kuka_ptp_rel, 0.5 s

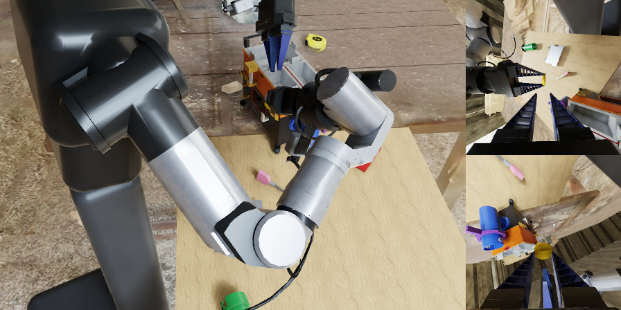R joints -27 -47 6 -111 -100 82 62, 327 -78 258, -2 79 -62, -90 25 35, 35. L joints -94 51 -73 -78 137 73 -127, 355 -29 306, -37 -59 -72, -2 78 -62, 29. Camera -108 -718 895, 32 61 -73, 89 -46 0

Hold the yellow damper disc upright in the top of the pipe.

R: GRIP(0.0)
L: PTP_REL {A1 1.11, A2 -1.28, A3 -0.98, A4 -2.81, A5 -1.96, A6 -3.79, A7 -0.81}
L: GRIP(28.6)
